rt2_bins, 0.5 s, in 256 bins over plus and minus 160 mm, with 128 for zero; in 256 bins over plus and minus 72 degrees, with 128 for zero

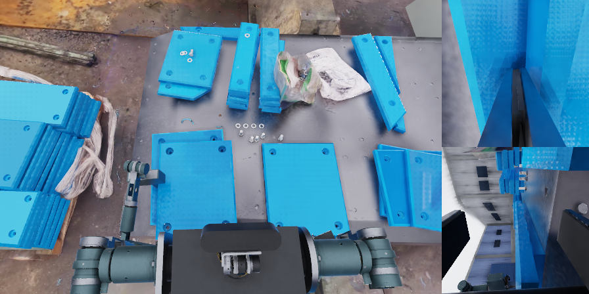R 41 -161 90, 100 3 -4, -4 1 -100, 66. L 346 349 62, -4 -19 -98, 2 -98 19, 0. Camera 27 42 1396, 36 -2 -93, -3 -100 1

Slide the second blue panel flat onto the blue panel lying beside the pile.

0 128 128 128 128 128 128 46 130 115 129 127 128 127 255
